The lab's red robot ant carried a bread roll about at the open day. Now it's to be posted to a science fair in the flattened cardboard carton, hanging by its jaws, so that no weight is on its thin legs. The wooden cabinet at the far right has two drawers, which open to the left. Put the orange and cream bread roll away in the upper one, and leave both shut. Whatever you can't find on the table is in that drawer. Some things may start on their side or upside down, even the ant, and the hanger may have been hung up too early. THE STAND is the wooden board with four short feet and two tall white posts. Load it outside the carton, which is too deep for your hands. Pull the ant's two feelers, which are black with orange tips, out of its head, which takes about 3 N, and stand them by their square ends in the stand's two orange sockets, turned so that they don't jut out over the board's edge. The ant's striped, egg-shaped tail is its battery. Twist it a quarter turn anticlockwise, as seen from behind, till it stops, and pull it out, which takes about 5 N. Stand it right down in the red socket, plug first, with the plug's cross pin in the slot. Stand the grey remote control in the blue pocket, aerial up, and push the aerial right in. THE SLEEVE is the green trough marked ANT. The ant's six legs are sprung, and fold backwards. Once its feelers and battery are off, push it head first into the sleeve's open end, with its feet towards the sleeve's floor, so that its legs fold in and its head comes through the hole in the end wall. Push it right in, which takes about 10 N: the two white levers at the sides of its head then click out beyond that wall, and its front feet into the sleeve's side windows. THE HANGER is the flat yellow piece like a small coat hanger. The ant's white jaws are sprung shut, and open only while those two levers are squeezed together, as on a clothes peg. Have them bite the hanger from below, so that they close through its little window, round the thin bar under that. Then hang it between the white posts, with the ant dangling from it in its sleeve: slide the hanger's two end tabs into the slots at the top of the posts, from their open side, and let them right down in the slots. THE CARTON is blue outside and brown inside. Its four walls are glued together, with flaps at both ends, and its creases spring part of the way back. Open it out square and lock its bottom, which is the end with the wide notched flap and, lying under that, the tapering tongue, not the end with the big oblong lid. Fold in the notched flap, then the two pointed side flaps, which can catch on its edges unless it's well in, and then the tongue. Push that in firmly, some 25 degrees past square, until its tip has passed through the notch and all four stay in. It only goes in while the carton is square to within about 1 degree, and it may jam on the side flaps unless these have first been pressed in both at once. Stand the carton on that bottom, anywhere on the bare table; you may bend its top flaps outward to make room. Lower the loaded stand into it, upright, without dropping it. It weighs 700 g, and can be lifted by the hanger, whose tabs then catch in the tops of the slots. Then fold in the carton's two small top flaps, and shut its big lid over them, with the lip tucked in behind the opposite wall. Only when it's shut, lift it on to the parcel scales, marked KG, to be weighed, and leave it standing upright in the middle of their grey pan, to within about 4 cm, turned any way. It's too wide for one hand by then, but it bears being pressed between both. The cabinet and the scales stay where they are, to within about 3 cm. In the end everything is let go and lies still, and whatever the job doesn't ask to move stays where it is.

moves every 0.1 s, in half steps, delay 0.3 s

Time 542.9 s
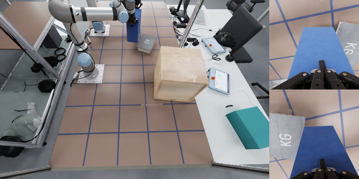C560 R501670535506593536401500517000 L510670593494593464599500484001

R547494491 L546496476
R547496491 L546496476
R545496492 L544498475
R544496490 L544498475
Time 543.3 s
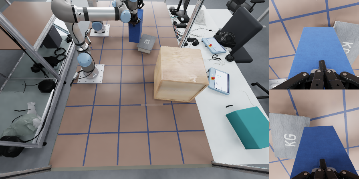C560 R506670534506593536401500517000 L515669591494593464599500484001

R544496490 L544498475
R544496490 L544498475
R547496491 L545496474
R547496491 L546496476
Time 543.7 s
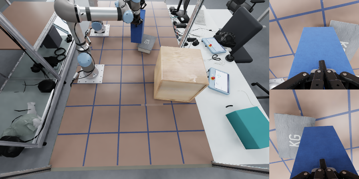C560 R512670532506593536401500517000 L521669589494593464599500484001

R547496491 L546496476
R547496491 L546498476
R544496490 L544498475
R544496490 L544498475
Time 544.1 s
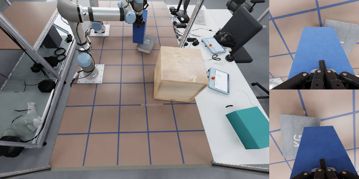C560 R517670530506593536401500517000 L526669587494593464599500484001

R544496490 L544498475
R545496492 L544498475
R547496491 L545498474
R547496491 L545496474
